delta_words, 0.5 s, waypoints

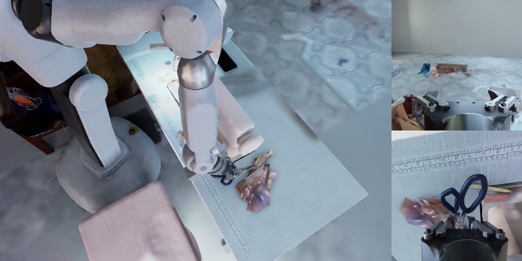R 143 893 295, 46 88 14, -34 3 94, 24. L -305 743 1177, 72 29 63, 66 1 -75, 102. Camera 945, -1 89 46, 100 1 0

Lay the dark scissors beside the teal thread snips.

R left 132 up 21 away 36 tipnear 14 ccw 1 tipleft 8 close 24
